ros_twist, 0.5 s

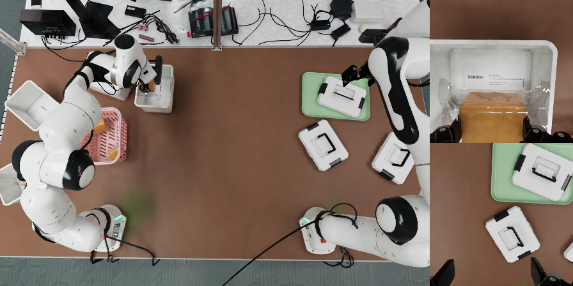R 528 -516 477, -7 -1 -100, 0 -100 1, 89. L 653 321 197, 1 1 -100, -100 3 -1, 67. Camera 142 -3 1302, 19 0 -98, 1 -100 0

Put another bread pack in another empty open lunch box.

right_twist: {linear: {x: 0.000, y: 0.000, z: 0.000}, angular: {x: 0.00, y: 0.00, z: 0.00}}
right_gripper: {position: 0.089}
left_twist: {linear: {x: 0.009, y: -0.010, z: -0.143}, angular: {x: 0.00, y: 0.01, z: 0.00}}
left_gripper: {position: 0.067}
